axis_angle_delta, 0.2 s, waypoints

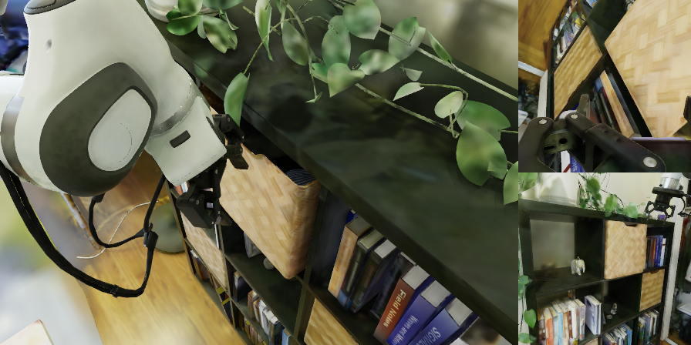R 504 -8 452, 34 -13 -93, 82 53 23, 88. Camera 300 -300 906, 43 50 -75, 75 -66 0

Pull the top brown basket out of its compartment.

position: 1.8 5.1 2.0; rotation: 0.48 -0.43 -0.76 18.9
